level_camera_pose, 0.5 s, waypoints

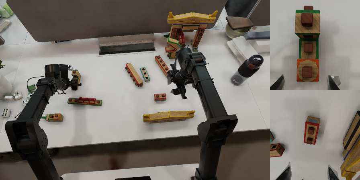R 160 753 396, -26 97 4, 23 10 -97, 45. L -371 834 469, 4 86 51, 100 0 -8, 50. Camera 903, -2 89 46, 100 2 0
R540688349474597504523510403045 L407708367504586551600500492050

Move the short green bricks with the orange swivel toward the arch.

R540688349475597504523510403045 L408717371504586550600500492050
